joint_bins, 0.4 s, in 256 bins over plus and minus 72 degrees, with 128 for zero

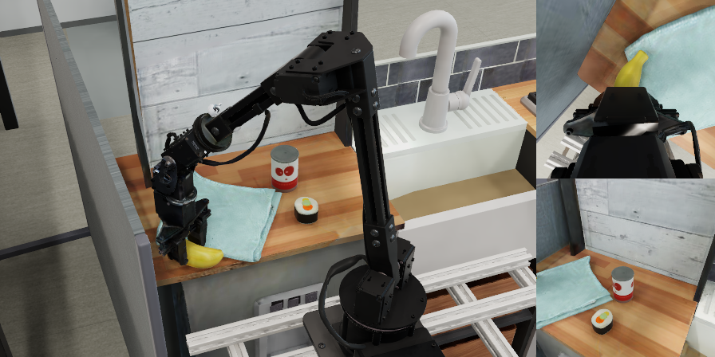R joints 42 13 33 1 43 2, 210 187 28, 1 2 -100, 61 -79 -1, 28. Camera -477 285 710, 74 -23 -63, -30 -95 -1

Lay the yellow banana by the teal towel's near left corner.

128 129 127 127 129 128 206
